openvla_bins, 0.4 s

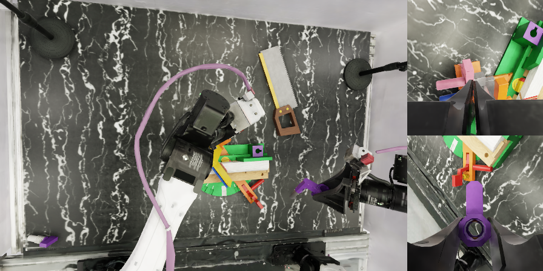R 306 147 612, -80 -11 59, 54 -57 62, 32. L 52 -25 614, 56 -25 79, 48 87 -7, 0. Camera 723, 18 6 -98

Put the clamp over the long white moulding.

116 109 123 174 121 95 0 129 128 127 128 129 129 0
